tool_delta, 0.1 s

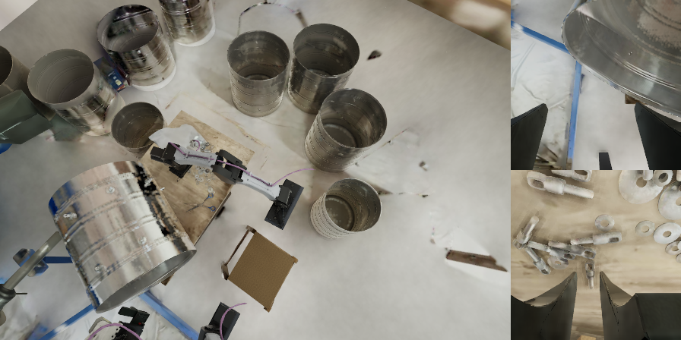R -357 1303 393, -1 100 9, 82 6 -57, 22. L -425 1019 -188, -72 56 41, 49 0 87, 87. Camera 1324, 0 95 30, 100 0 0

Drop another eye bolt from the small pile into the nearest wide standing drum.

R501504512497502500501 L500500500500500500500
